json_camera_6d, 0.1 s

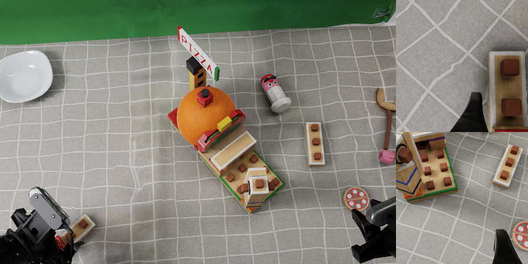R 280 132 764, -29 -33 90, 91 -38 15, 31. L -247 192 873, 36 2 93, 70 65 -28, 58. Camera 929, 0 -38 -92
{"right": {"position": [0.280, 0.132, 0.764], "rotation": [-0.294, -0.864, -0.408, 0.911, -0.383, 0.154], "gripper": 0.031}, "left": {"position": [-0.247, 0.192, 0.873], "rotation": [0.614, -0.758, -0.221, 0.704, 0.653, -0.281], "gripper": 0.058}}

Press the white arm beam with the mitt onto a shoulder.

{"right": {"position": [0.280, 0.132, 0.764], "rotation": [-0.295, -0.864, -0.408, 0.910, -0.384, 0.154], "gripper": 0.031}, "left": {"position": [-0.243, 0.191, 0.887], "rotation": [0.617, -0.754, -0.223, 0.702, 0.656, -0.276], "gripper": 0.058}}
